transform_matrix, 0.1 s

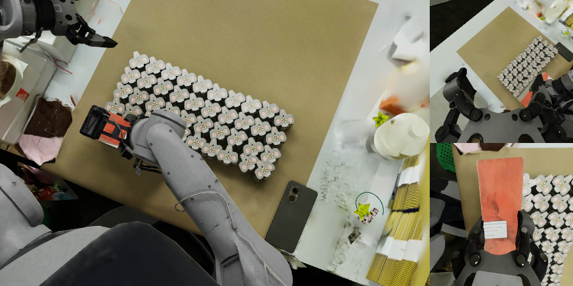R 219 299 112, -18 45 -87, 92 38 0, 63. L 355 446 339, 74 -32 -59, -37 -93 3, 121. Camera 228 8 1152, 12 12 -99, 71 -70 0
right matrix: -0.336 0.925 -0.181 0.219 0.808 0.381 0.449 0.299 0.484 0.005 -0.875 0.112; gripper: 0.063
left matrix: 0.561 -0.373 0.739 0.355 -0.195 -0.927 -0.320 0.446 0.804 0.035 -0.593 0.339; gripper: 0.121

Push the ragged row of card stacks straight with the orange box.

right matrix: -0.337 0.923 -0.187 0.197 0.807 0.385 0.447 0.289 0.485 -0.001 -0.875 0.109; gripper: 0.024
